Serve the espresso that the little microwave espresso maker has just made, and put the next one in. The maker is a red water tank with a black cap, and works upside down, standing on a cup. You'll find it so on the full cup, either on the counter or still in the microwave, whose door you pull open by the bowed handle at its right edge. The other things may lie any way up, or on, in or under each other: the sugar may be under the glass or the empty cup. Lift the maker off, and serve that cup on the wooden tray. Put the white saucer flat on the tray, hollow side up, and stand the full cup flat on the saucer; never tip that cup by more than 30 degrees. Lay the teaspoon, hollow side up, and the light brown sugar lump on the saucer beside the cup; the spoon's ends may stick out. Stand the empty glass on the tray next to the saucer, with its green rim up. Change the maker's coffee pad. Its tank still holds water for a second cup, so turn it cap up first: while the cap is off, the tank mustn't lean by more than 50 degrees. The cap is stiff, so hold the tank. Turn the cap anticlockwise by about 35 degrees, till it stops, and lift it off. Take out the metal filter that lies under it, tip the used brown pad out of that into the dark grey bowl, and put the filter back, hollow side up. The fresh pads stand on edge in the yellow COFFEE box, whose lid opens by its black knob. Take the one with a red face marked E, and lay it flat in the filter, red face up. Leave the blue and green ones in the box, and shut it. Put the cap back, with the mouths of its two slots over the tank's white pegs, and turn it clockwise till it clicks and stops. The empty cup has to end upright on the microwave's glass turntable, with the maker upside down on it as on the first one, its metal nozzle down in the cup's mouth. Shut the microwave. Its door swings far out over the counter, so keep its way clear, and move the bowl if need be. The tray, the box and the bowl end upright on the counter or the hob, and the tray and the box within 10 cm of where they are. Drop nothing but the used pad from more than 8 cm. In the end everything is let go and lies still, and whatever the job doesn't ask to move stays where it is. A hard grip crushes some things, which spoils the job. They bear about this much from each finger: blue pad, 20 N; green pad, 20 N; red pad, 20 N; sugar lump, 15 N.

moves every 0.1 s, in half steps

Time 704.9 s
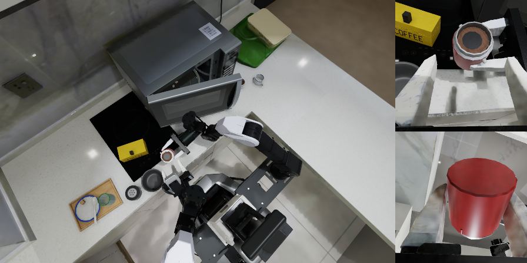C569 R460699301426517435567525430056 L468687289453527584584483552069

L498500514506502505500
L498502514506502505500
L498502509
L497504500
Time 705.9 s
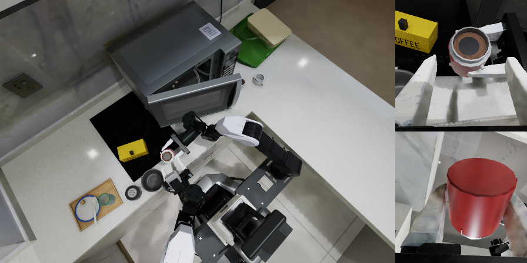C569 R460699301426517435567525430056 L466687292453523585584484551069

L487504518
L490502518
L490502520
L487504521
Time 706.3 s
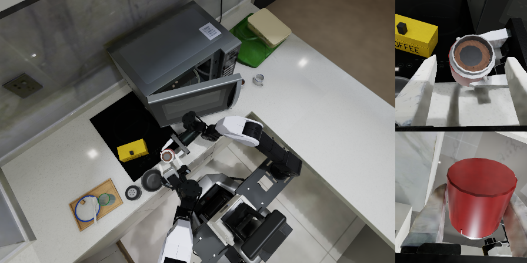C569 R460699301426517435567525430056 L464688295452523585584484552069

L491504516
L492502515
L492502515
L491502516501498499500
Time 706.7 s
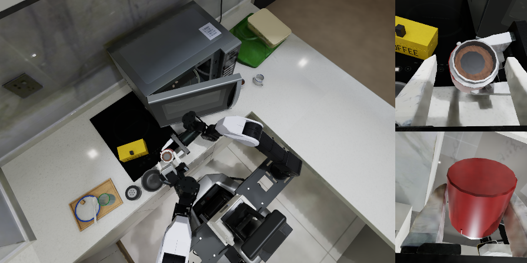C569 R460699301426517435567525430056 L462689298452524585584485552069

L494502513
L498500509501500499460
L499500504500500500460
L500498503500500500460
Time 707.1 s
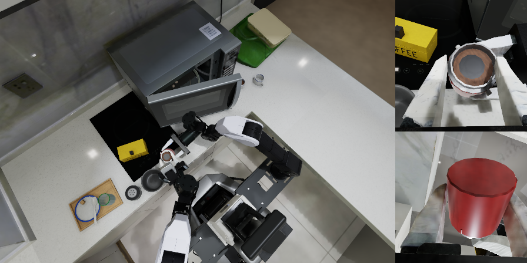C569 R460699301426517435567525430056 L462689299452524584584484552047

L499498501500500500460
L500498503501500499460
L499498501501500499460
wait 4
L501480493499500501490
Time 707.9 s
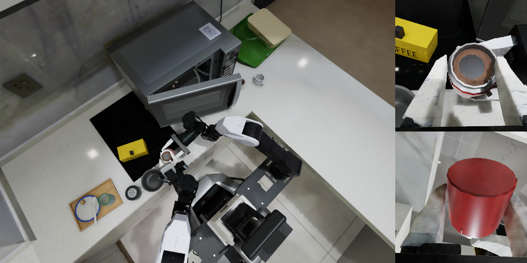C569 R461700301426517435567525430056 L461689299452524584584485552047

L502462486498500506490
L493458475490496518490
L484466470483492528490
L478484465481492531490
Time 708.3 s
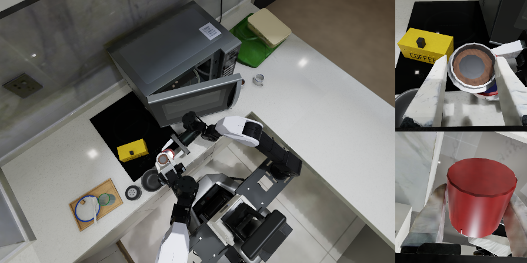C569 R461700301426517435567525430056 L459683294445525580583502556047

L475494462479494530490
L468510458476492530490
L463516457474490530490
L462528461472488529490
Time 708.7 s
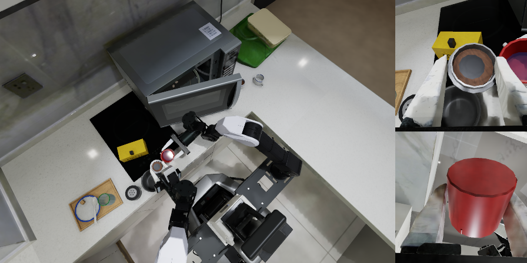C569 R461700301426517435567525430056 L453685287436525573577529557047

L464532465475488528490
L465542467472490529490
L467550468471488527490
L467550471471488527490
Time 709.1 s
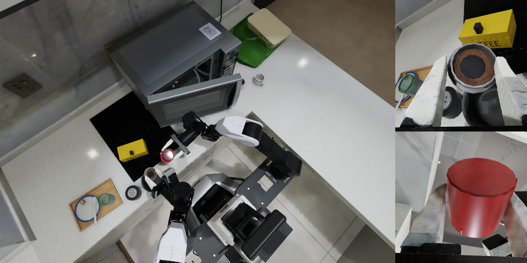C569 R461700301426517435567525430056 L446692281426523563564555555047

L470550474471490527490
L475550477472488526490
L482544481474490523490
L488534487480494517490
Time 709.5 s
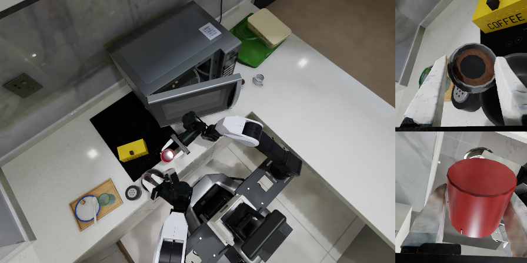C569 R461699301426517435567525430056 L441700278418520554549574547047

L494528489478496518490
L495524490476496519490
L498520493480498514490
L503510497475504516490
